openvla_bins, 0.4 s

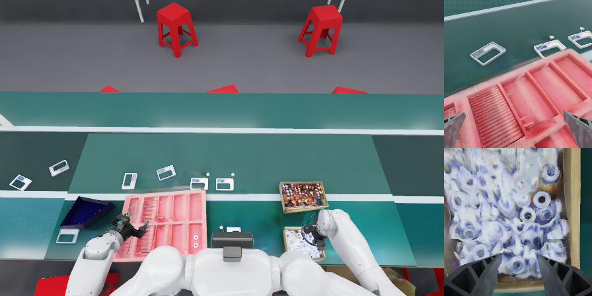R 415 408 1185, -2 53 85, 10 -84 53, 29. L -362 311 1157, 33 -30 89, 91 34 -22, 83. Camera 1319, -1 -53 -85

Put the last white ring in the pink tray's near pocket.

134 131 127 129 132 126 90 128 128 128 128 128 128 255
